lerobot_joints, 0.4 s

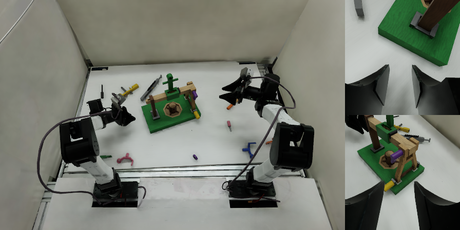R joints -8 89 53 20 -75 -15, 378 -194 235, 38 92 -7, 92 -39 0, 46. L joints 14 96 42 5 56 28, 361 262 76, 57 -71 -42, -68 -69 24, 36. Camera -191 23 964, 53 2 -85, -1 -100 -3
{"right_j1.pos": -8.4, "right_j2.pos": 88.6, "right_j3.pos": 52.8, "right_j4.pos": 20.2, "right_j5.pos": -74.9, "right_j6.pos": -14.8, "right_grip.pos": 52, "left_j1.pos": 14.0, "left_j2.pos": 96.4, "left_j3.pos": 42.3, "left_j4.pos": 5.1, "left_j5.pos": 55.9, "left_j6.pos": 28.0, "left_grip.pos": 41}

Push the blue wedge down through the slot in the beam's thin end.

{"right_j1.pos": -8.4, "right_j2.pos": 88.6, "right_j3.pos": 52.8, "right_j4.pos": 20.2, "right_j5.pos": -74.9, "right_j6.pos": -14.8, "right_grip.pos": 52, "left_j1.pos": 20.8, "left_j2.pos": 91.0, "left_j3.pos": 46.0, "left_j4.pos": -11.9, "left_j5.pos": 43.4, "left_j6.pos": 21.7, "left_grip.pos": 41}
